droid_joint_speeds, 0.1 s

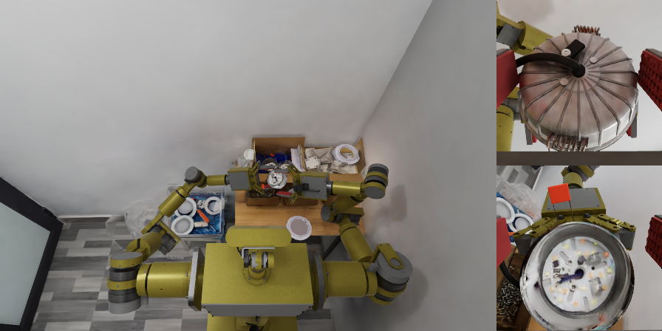R joints 161 -97 -75 -113 63 132 -63, 353 -85 361, 35 83 -43, 63 13 76, 82. L joints -121 -89 133 -89 -122 49 -45, 403 -87 319, -15 -93 34, 60 19 78, 76. Camera -183 30 1258, 56 -1 -83, 0 -100 0

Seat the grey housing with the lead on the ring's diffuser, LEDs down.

[0.13, 0.15, -0.01, -0.03, 0.27, 0.01, 0.27, 0.00, 0.00, 0.00, 0.00, 0.00, 0.00, 0.00, 0.00, 0.15]
